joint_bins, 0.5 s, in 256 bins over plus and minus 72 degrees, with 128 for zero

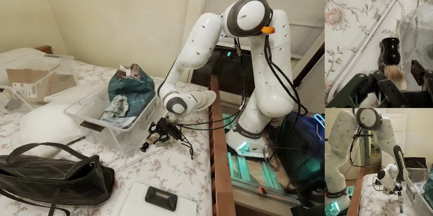R joints -13 30 21 -136 151 159 -54, 483 118 51, 52 37 -77, 85 -15 50, 46. Camera 341 569 692, 16 -75 -64, -96 -26 7

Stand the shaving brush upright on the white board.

129 128 127 128 128 128 129 135
